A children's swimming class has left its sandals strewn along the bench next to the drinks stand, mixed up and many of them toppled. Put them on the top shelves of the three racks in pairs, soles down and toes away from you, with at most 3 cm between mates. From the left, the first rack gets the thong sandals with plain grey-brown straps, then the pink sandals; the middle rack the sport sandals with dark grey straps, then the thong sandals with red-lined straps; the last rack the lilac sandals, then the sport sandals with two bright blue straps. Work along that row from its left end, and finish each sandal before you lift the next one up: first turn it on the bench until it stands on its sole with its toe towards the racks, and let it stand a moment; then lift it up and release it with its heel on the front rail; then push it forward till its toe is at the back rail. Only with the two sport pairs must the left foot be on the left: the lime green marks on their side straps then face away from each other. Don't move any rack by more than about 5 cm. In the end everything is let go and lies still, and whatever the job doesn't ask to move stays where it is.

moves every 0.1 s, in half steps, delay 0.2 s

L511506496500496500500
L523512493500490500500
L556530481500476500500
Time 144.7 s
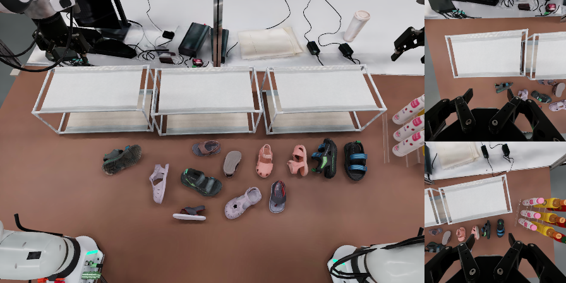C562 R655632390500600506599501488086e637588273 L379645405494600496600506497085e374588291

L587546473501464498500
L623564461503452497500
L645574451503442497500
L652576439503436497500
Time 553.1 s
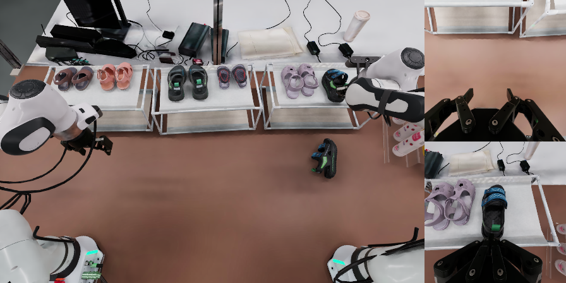C562 R637694408499591541600501499000e633588275 L396690338500600500600500500083e335590239

R505522557
R504520545
R503518537
R504516530
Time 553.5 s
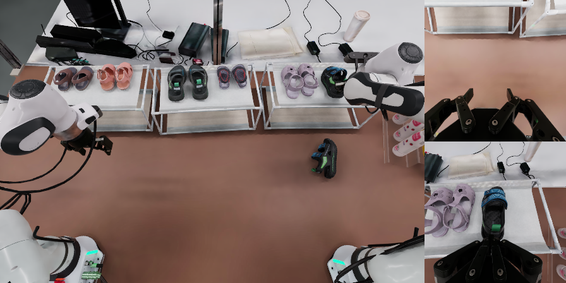C562 R637694413500591541600501499000e633590278 L396690338500600500600500500083e335590239

R503514528
R504514526
R504514526
R504512520
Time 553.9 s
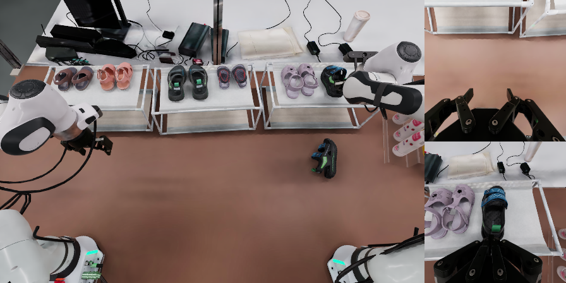C562 R637695414500591541600501499000e633591280 L396690338500600500600500500083e335590239

R503508512
R505502504
R503496499
R500492496
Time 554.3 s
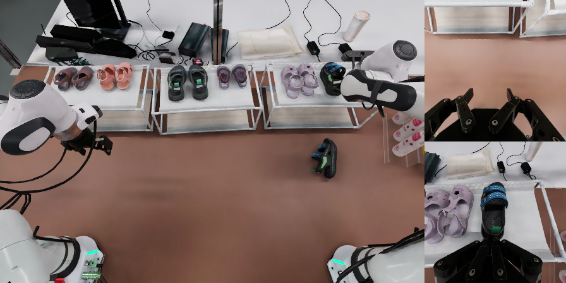C562 R638697417500592540600500499000e633592283 L396690338500600500600500500083e335590239

R499492493
R497494492
R497494492
R497494492
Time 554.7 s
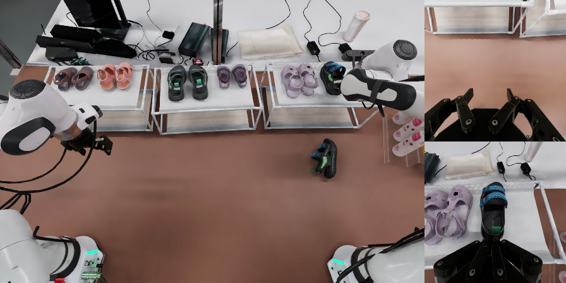C562 R638697418500591540600500499000e633592284 L396690338500600500600500500083e335590239

R497494492
R497494492
R497496492
R498498490
R500502491
R500502491
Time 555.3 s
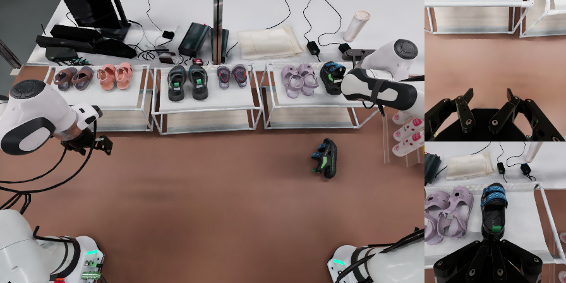C562 R638696418500591541600501499000e633592283 L396690338500600500600500500083e335590239

R501504494
R502502496
hold
hold
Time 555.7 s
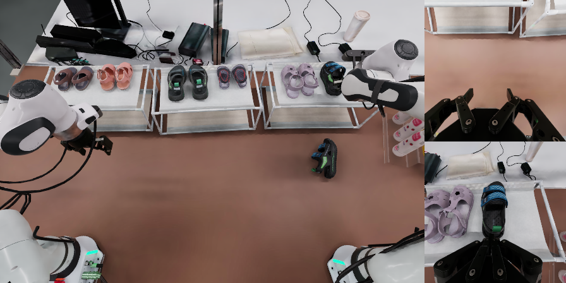C562 R638696417500592540600501500000e633592283 L396690338500600500600500500083e335590239

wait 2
R501500498
R500500496
R500492480501498498514
R501484468501498498507
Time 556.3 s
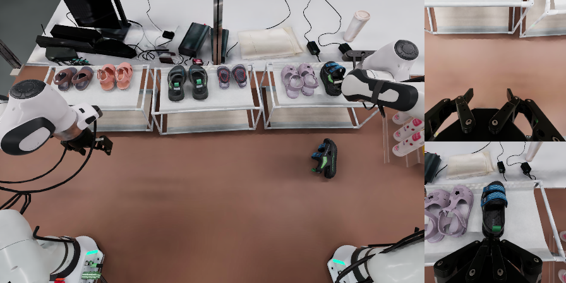C562 R638696416500592540600501499000e633591282 L396690338500600500600500500083e335590239

R500468441498500499510
R500454417
R500480386490504502518
R499510364484508506515
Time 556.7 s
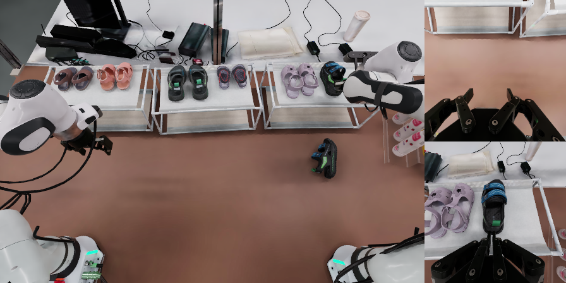C562 R638693411499592540600501500011e633589277 L396690338501600500600499500083e335590239

R500558349475514511535
R498594343471520516522
R497614345469524519540
R497620350469526521527
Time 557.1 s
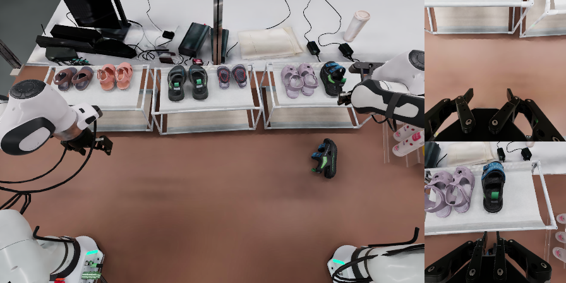C562 R637698391496595530600505496040e634585266 L396690338501600500600499500083e335590239

R498604368471524520535
R499586384477522518522
R500556417484516512518
R501534444490512509509
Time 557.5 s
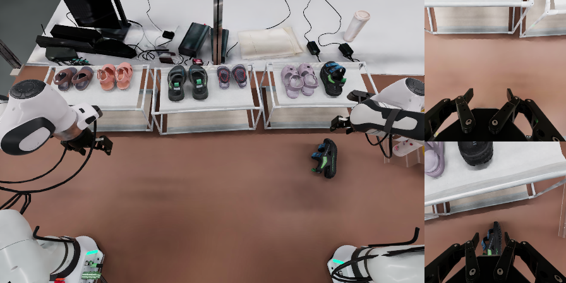C562 R636717369488598515597514483077e634585264 L396690338501600500600499500083e335590239

R503512473496506505505
R501498492
R504492502
R505490504
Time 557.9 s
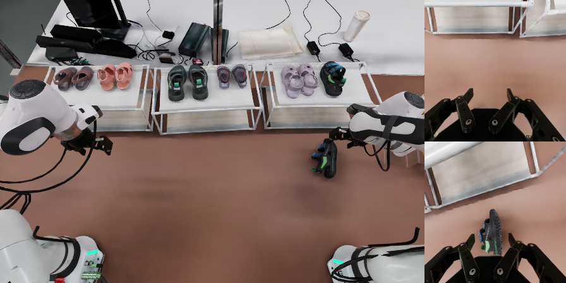C562 R636722361486598510596516478085e635585263 L396690338501600500600499500083e335590239

R505490504
R505490504
R503492503
R501494503
hold
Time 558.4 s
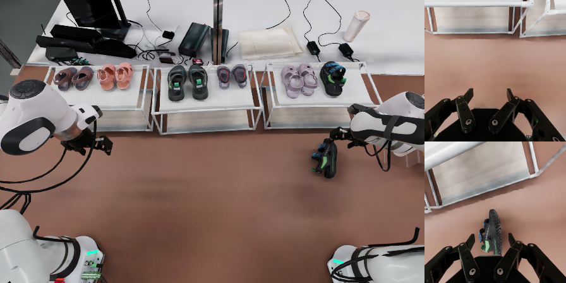C562 R636721362486598511596517478085e635585263 L396690338501600500600499500083e335590239

R496500500
R494502499
R496502500
hold
hold
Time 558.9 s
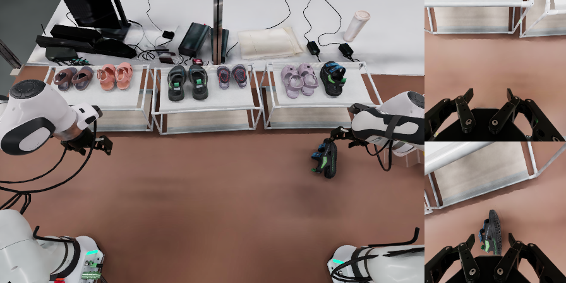C562 R636721362485598512596517478085e635584262 L396690338501600500600499500083e335590239

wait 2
R497500503499500497500
R493500506497498492500
R486508511496494485500
R484516517495492478500
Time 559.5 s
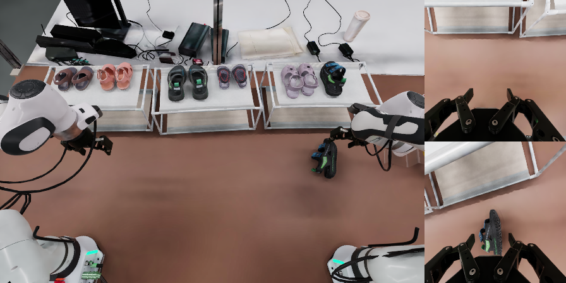C562 R636721362485598511596517478085e635584262 L396690338501600500600499500083e335590239

R484544521495496478500
R488572527496498480500
R497596531498500486500
R504612535499500488500
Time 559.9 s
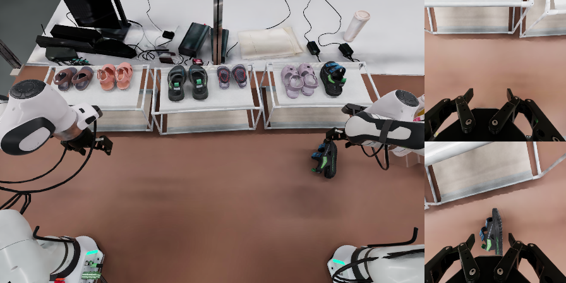C562 R632723361491599509598510482085e634585265 L396690338501600500600499500083e335590239

R507602534500502491500
R503586532499502493500
R500560530
R498540530
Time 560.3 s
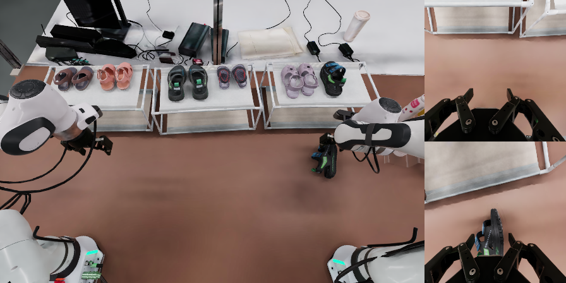C562 R633736362495600507598507482085e632588274 L396690338501600500600499500083e335590239

R497524527
R496516523
R497514521
R497516521
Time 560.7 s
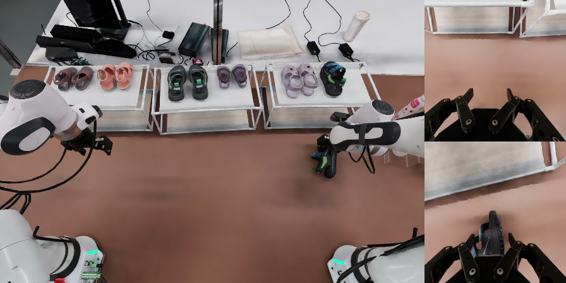C562 R633739363495600507598506482085e632590279 L396690338501600500600499500083e335590239

R499516517503502497460
R501514512501502498460
R506510507501500498460
R507504503501500498460
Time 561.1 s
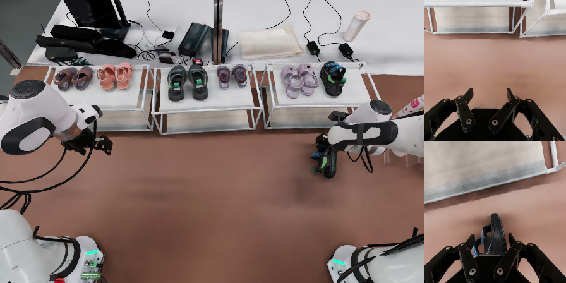C562 R632740365496600508598506481067e632591280 L396690338501600500600499500083e335590239

R503502499501498498460
R501502498499498497460
R501502498501498498460
hold
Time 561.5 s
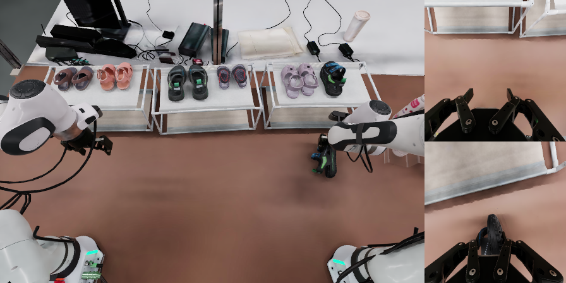C562 R632741366496600508598506481053e632591281 L396690338501600500600499500083e335590239

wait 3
R501496498
R501492498
R494478499501498503490
R486464498501496507490
R452458498502484521490
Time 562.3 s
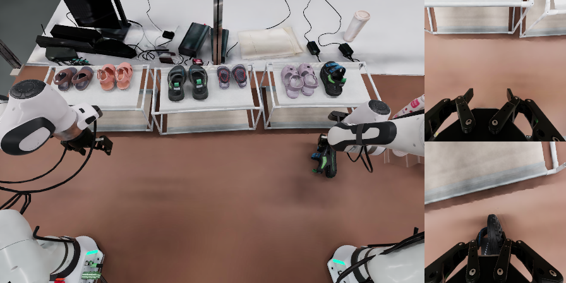C562 R632741366496600508598505482053e632591281 L396690338501600500600499500083e335590239

R419450499504474535490
R404450494503466552490
R405452492504464561490
R437456494503472567490
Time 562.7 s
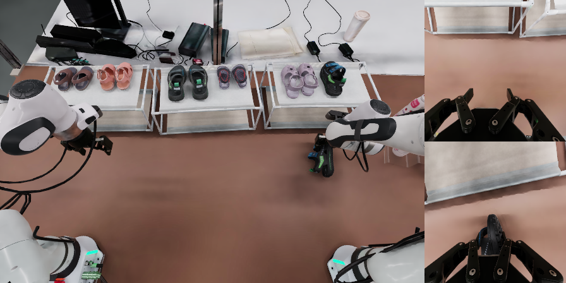C562 R624739366484598509598517490053e633591281 L396690338501600500600499500083e335590239

R466464498503480571490
R489474504502486573490
R500484511504490574490
R499494517504494565490
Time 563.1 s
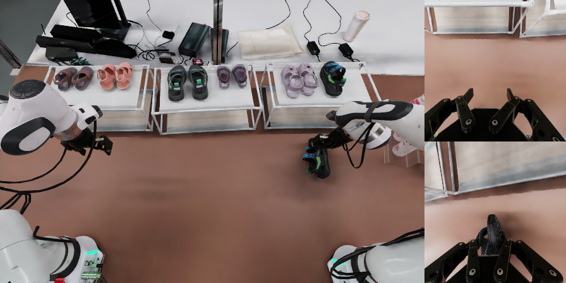C562 R618737363454589504589546501053e638592283 L396690338501600500600499500083e335590239

R495498522505496557490
R487494525505498542490
R482492525508498532490
R476492524509498519490
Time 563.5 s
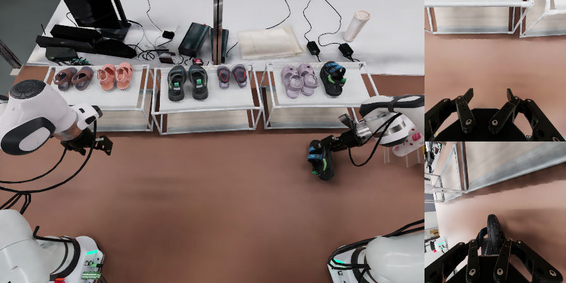C562 R621738362432573500573568501053e646597289 L396690338501600500600499500083e335590239

R474492523511500514490
R472492523510500511531
R472492523510500511531
R472492523510500511531
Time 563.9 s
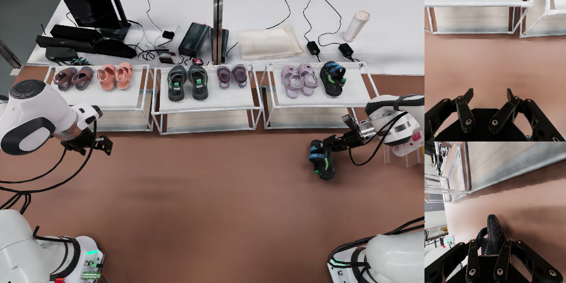C562 R622738363429570500570571500053e648599292 L396690338501600500600499500083e335590239

R475492522511500509523
R481488518509500509509
R489486510506500505500
R496484505
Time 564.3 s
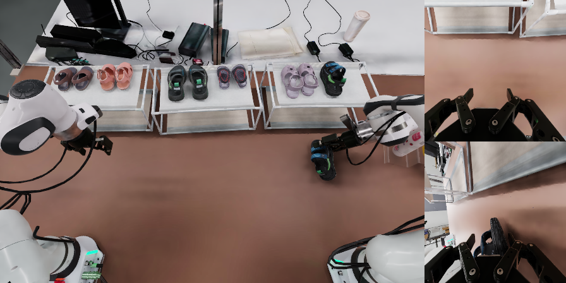C562 R619739365427568502568573503084e648600293 L396690338501600500600499500083e335590239

R500486500
R502488496
R504492495
R502492495
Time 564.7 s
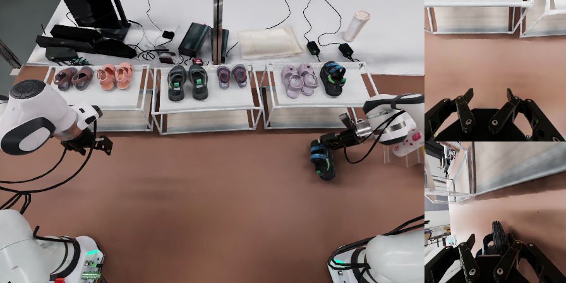C562 R618738366426567503567574504084e648600293 L396690338501600500600499500083e335590239

R502492495
R509492495
R518494495
R540494494
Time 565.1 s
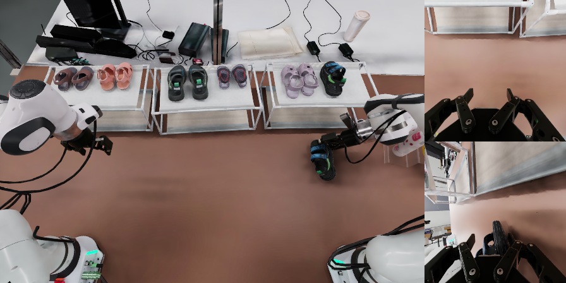C562 R619737366425566503567575504084e648600293 L396690338501600500600499500083e335590239

R562496495
R579494494
R593494493
R592482491497496483500
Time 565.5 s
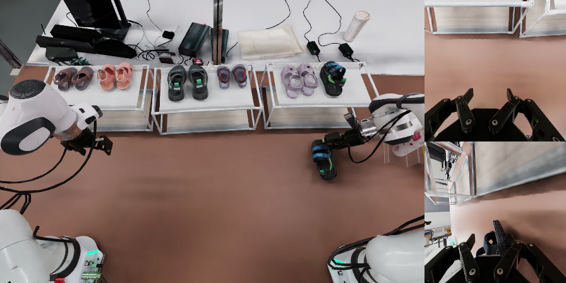C562 R625736367425566505566575503084e649600292 L396690338501600500600499500083e335590239

R583472491496496470500
R555452479494498445500
R531432470493502422500
R495432437492504405500
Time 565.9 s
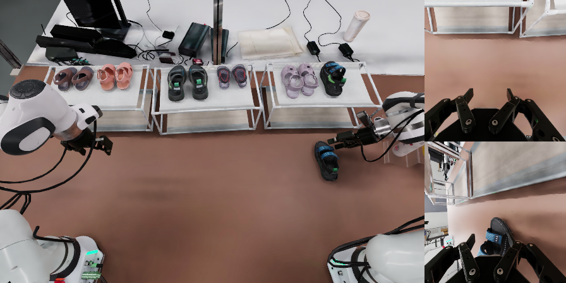C562 R637733367431572505573569504084e648596287 L396690338501600500600499500083e335590239

R468434405493504398500
R455452386495502408500
R455468379499502419500
R474486405503502440500
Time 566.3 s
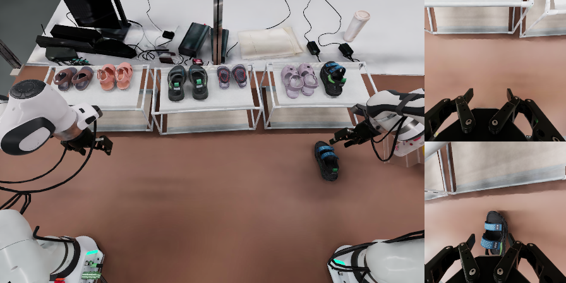C562 R634724359471596499596529501084e638587270 L396690338501600500600499500083e335590239

R493494433504502456500
R508498468505502474500
R517500492506502483500
R517500506506502487500
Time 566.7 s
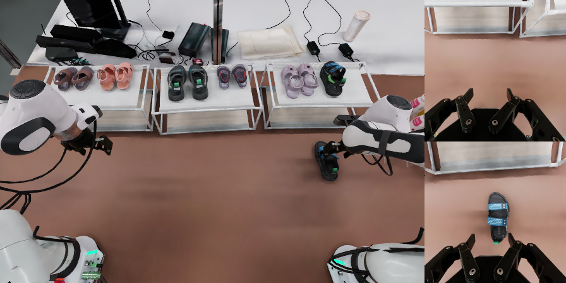C562 R628722345495600497600505501084e632583255 L396690338501600500600499500083e335590239

R516500509505500489500
R515500511505500489500
R515500511505500489500
R512500508504500491500
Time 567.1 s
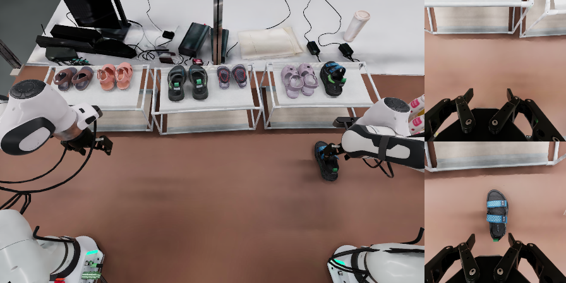C562 R629722344497600498600503500084e631583253 L396690338501600500600499500083e335590239

R506502505
R504502502
hold
hold
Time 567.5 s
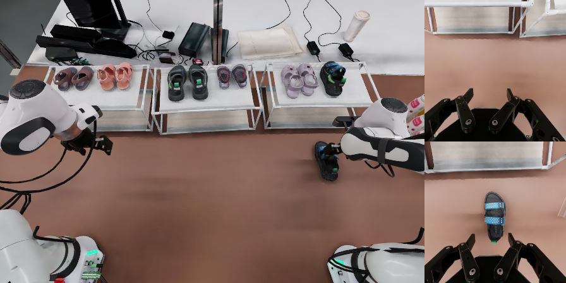C562 R630722345500600500600500500084e631583253 L396690338501600500600499500083e335590239

hold
hold
hold
hold
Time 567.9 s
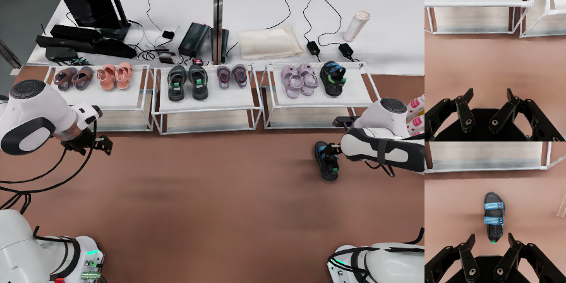C562 R630722345501600500600499500084e631583253 L396690338501600500600499500083e335590239

R501500498
R504500495
R509508491499498502500
R513514486
R513542486
R511566490
R508584493
R505598498
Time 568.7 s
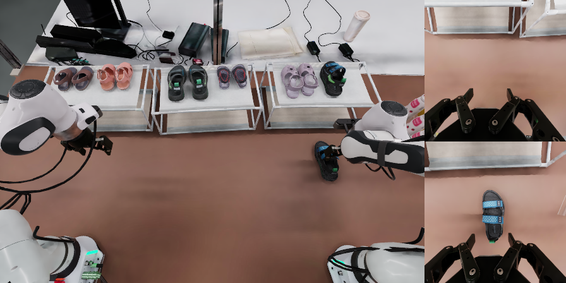C562 R632725343501600500600499500084e631583255 L396690338501600500600499500083e335590239

R505590502
R506576507
R506554507
R507536510
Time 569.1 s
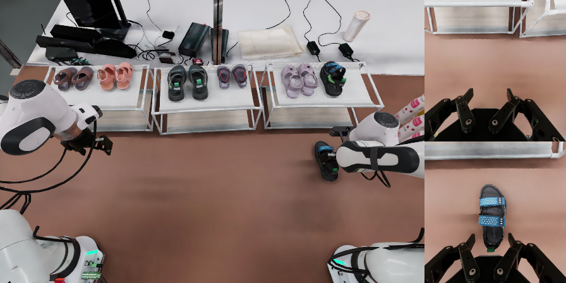C562 R631736342500600501600500501084e632585263 L396690338501600500600499500083e335590239

R506520511
R508512512
R508508512
R508508512
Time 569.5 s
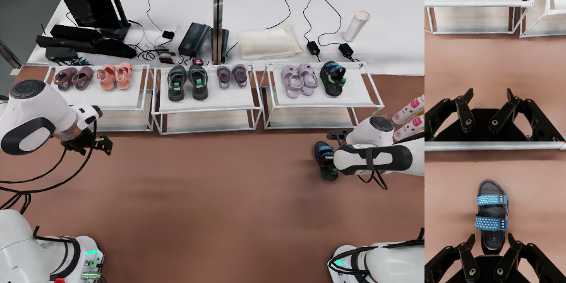C562 R631740342500600500600500502084e633586267 L396690338501600500600499500083e335590239

R506508511500500500460
R506508511500500500460
R504510511498500499460
R501510507497500501460
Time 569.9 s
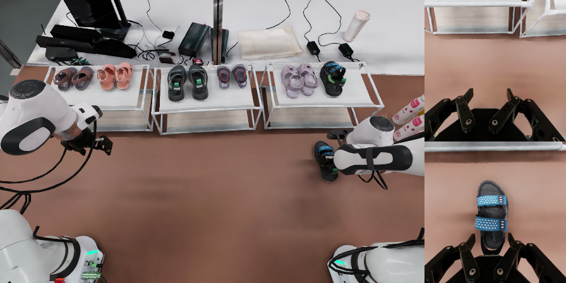C562 R632740342500600501600500502065e633586267 L396690338501600500600499500083e335590239

R498510504497500501460
R498510504497500501460
R498510504497500501460
R498510504497500501460
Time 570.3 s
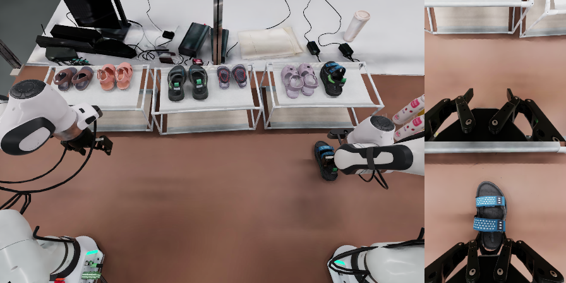C562 R633740343500600501600500502055e633586268 L396690338501600500600499500083e335590239

R498510504
R498510504
R498510504
R498510504
R498504504
R498498504
R498472504
R498446504
R498398504
R500354500
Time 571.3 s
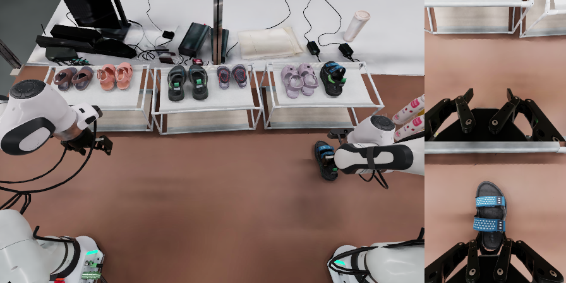C562 R633739343500600500600500501054e633585265 L396690338501600500600499500083e335590239

R510316502
R516296503
R533298508
R547310517501496507490
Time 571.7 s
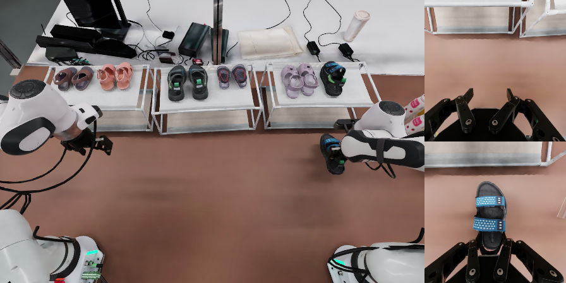C562 R636720347503600498600497500054e632583255 L396690338501600500600499500083e335590239

R562326528499496508490
R577338539497496507490
R586346547495494506490
R591350552494494504490
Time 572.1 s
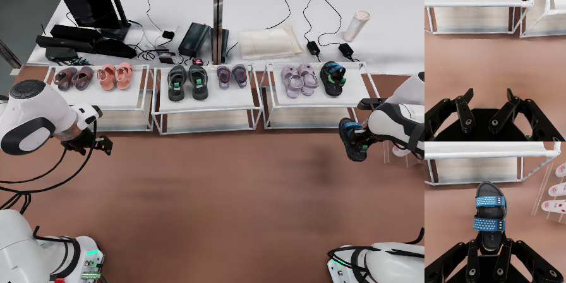C562 R647693351502600499600498498054e632583243 L396690338501600500600499500083e335590239

R582372567494494504490
R571396582492492503490
R550442608491492505490
R534478629491490505490
